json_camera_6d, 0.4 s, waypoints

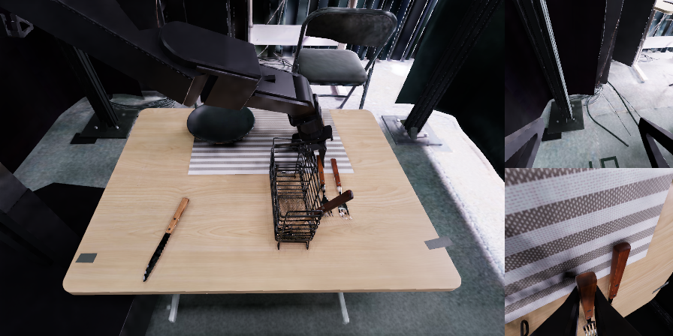R 181 -11 700, 36 81 46, 91 -20 -36, 14. L -810 -489 890, 12 -46 88, 99 9 -9, 99. Base. Camera 534, 2 -67 -74
{"right": {"position": [0.181, -0.011, 0.700], "rotation": [0.196, -0.551, 0.811, 0.913, -0.199, -0.356], "gripper": 0.014}, "left": {"position": [-0.810, -0.489, 0.890], "rotation": [0.038, -0.885, -0.464, 0.992, 0.089, -0.089], "gripper": 0.099}, "base": [0.000, 0.000, 0.000]}

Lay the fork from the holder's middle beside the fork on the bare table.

{"right": {"position": [0.181, -0.012, 0.700], "rotation": [0.196, -0.551, 0.812, 0.913, -0.200, -0.356], "gripper": 0.032}, "left": {"position": [-0.810, -0.489, 0.890], "rotation": [0.038, -0.885, -0.464, 0.992, 0.089, -0.089], "gripper": 0.099}, "base": [0.000, 0.000, 0.000]}
